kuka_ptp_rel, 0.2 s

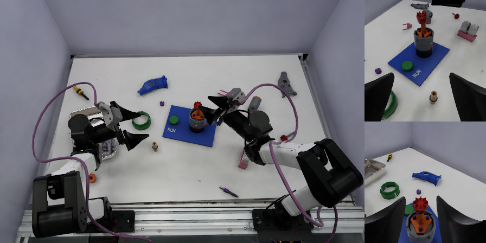R joints 29 87 30 65 -17 1, 350 -48 214, 67 73 14, 73 -68 3, 48. L joints 7 72 22 50 74 1, 283 178 182, 39 -92 0, -92 -39 1, 85. Camera -155 47 969, 50 -1 -87, -1 -100 1

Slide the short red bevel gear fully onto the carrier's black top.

R: PTP_REL {A1 0.19, A2 -0.06, A3 -0.04, A4 -0.20, A5 0.42, A6 -0.30}
R: GRIP(48.2)
L: GRIP(85.9)
